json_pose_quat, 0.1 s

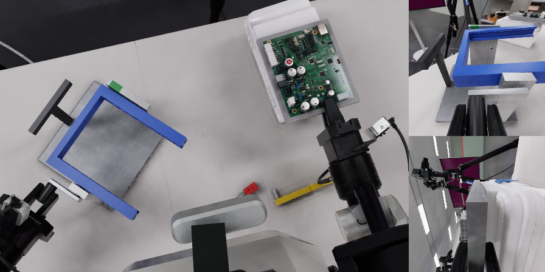R 303 -310 153, 100 8 -2, -3 2 -100, 15. L 257 285 155, 64 -67 -37, -72 -69 0, 22. Camera 124 -9 1177, 17 -4 -98, -23 -97 0
{"right": {"position": [0.303, -0.310, 0.153], "rotation": [0.517, -0.521, 0.491, -0.470], "gripper": 0.015}, "left": {"position": [0.257, 0.285, 0.155], "rotation": [0.222, 0.761, -0.326, 0.516], "gripper": 0.022}}

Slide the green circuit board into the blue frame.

{"right": {"position": [0.277, -0.298, 0.195], "rotation": [0.546, -0.556, 0.451, -0.435], "gripper": 0.000}, "left": {"position": [0.257, 0.285, 0.156], "rotation": [0.222, 0.761, -0.327, 0.515], "gripper": 0.000}}
